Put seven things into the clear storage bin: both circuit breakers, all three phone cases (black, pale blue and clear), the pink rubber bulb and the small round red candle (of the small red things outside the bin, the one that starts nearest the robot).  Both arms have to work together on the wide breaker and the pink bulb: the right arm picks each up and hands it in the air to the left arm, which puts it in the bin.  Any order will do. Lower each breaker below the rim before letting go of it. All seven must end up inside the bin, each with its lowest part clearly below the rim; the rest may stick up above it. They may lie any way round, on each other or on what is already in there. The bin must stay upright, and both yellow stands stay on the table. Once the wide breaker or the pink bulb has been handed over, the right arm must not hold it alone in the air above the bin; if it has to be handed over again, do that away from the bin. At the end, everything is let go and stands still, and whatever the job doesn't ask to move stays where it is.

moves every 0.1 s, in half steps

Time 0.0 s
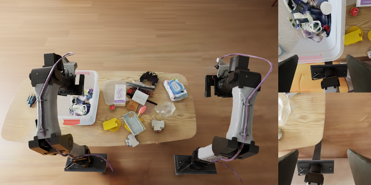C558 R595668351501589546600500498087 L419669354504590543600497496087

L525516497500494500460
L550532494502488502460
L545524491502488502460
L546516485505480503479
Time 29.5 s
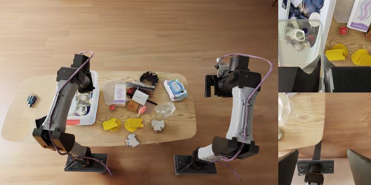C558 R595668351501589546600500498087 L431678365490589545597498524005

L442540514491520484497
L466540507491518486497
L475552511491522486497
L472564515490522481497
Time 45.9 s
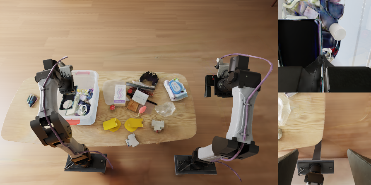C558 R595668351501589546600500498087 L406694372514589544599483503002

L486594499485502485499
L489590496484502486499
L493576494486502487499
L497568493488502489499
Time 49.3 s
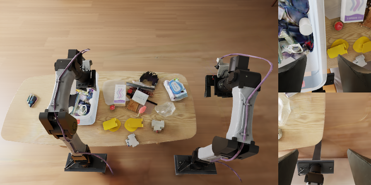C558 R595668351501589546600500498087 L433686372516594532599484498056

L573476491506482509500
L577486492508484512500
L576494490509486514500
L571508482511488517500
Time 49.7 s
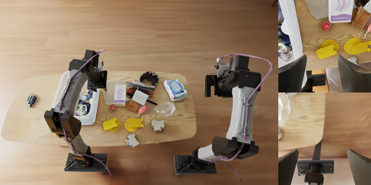C558 R595668351501589546600500498087 L448687371511594532599489498056

L565516483513490517500
L559518482514490519500
L548526484516492520500
L537536488518494520500
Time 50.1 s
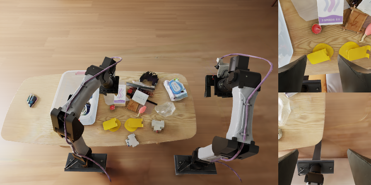C558 R595668351501589546600500498087 L461695369504594535600498495056

L527542487518496520500
L506548493517498516500
L487552495516498512500
L474552497514500509500
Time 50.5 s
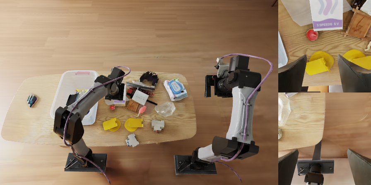C558 R595668351501589546600500498087 L464709368499592540600504493056

L468548497513504507500
L463540500511508504500
L461530502510508502500
L467518501510508500500
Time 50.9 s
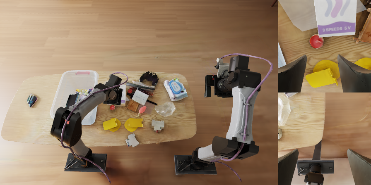C558 R595668351501589546600500498087 L459720368500591542599505490056

L478510499508508500500
L485502501509508498500
L489498502509508496500
L491496502509508496500
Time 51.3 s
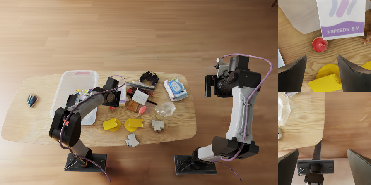C558 R595668351501589546600500498087 L457725368503590544599503486056

L491492502509508496500
L493492503509508494500
L493492503509508494500
L494492501509508496500
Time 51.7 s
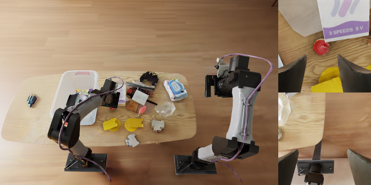C558 R595668351501589546600500498087 L456727368507589545598501483056

L498486502507506497500
L498482502507504497500
L499478506507502497500
L499478506508500500500
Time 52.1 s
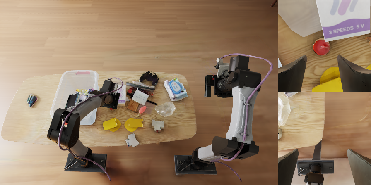C558 R595668351501589546600500498087 L456728368509589544598500480056

L499476506508500500500
L499476506508498500500
L499480504506498499500
L500488502
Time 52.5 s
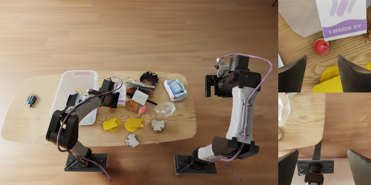C558 R595668351501589546600500498087 L456726368510588547598500480056

L500494502
hold
hold
L498514502
L497530503
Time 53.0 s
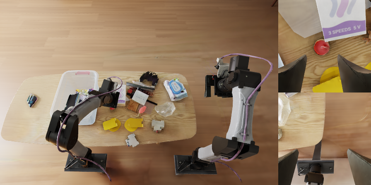C558 R595668351501589546600500498087 L456726369510587548598500480056

L498530502
L495540493
L495546495
L493548492493500503500
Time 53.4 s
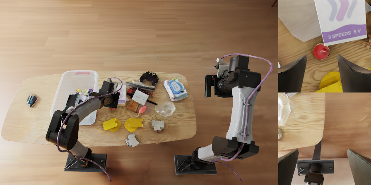C558 R595668351501589546600500498087 L456727370511586551598499480056

L493550492491500504500
L493548492491500504500
L493548492491500504500
L493542492491500504500
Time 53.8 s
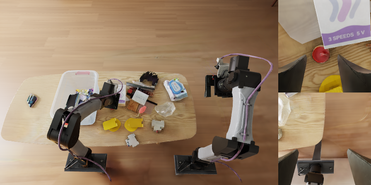C558 R595668351501589546600500498087 L456731370511586550598499480056

L493540492491500504500
L495540495493500503500
L495540495493500505500
L493538492491500504500
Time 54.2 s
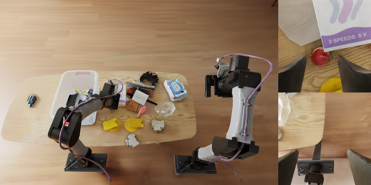C558 R595668351501589546600500498087 L456733371511586550598499480056

L493534492491500504500
L493530492493500503500
L493530492493500503500
L493530492491500504500
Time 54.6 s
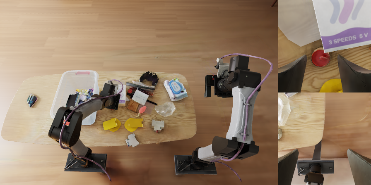C558 R595668351501589546600500498087 L456734371511586550598499480056

L493528492491500504500
L495522495493500503500
L497510497
L497504497
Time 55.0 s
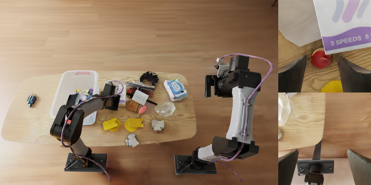C558 R595668351501589546600500498087 L456737370510587548598500480056

L498504498
L498504498
hold
hold
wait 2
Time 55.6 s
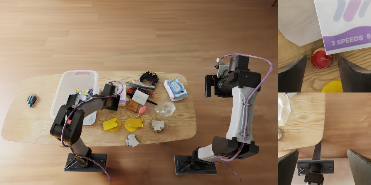C558 R595668351501589546600500498087 L455737370509588547598500480056

L502500500500500500460
L500500500500500500460
L500500500500500500462
L500500500500500500467
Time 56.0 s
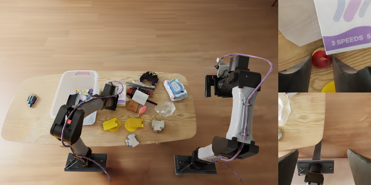C558 R595668351501589546600500498087 L455737370509588547598500480035

L500500500500500500467
L500500500500500500467
L500490498
L501480496
L501460494
L503440497
L509416504507500497490
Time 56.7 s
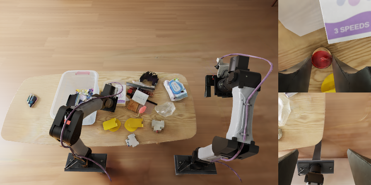C558 R595668351501589546600500498087 L454737365507591540598501480035

L517392518515500495490
L518402528520500492490
L516426530520498492490
L514452521513498495490
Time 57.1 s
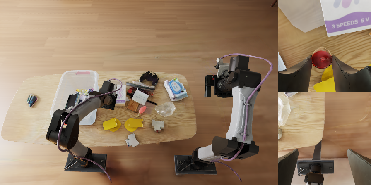C558 R595668351501589546600500498087 L454729366508590543598501480035

L511460517511498496490
L510458519511498496490
L512458521513498495490
L510462519513498495490
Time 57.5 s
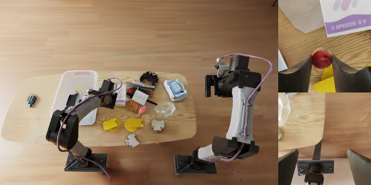C558 R595668351501589546600500498087 L454726367508589545598501480035

L508474510509498498490
L507488508
L503498503
hold
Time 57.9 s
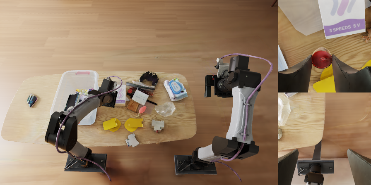C558 R595668351501589546600500498087 L455724368509588548598501481035

hold
L503470497500496502490
L506438493500492502490
L506394493502486502490
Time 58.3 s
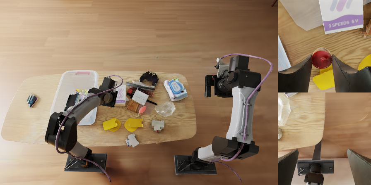C558 R595668351501589546600500498087 L456718366506589545599502483035

L503366497506480501490
L489356496506476499490
L475358493506472499490
L451372490505468497490
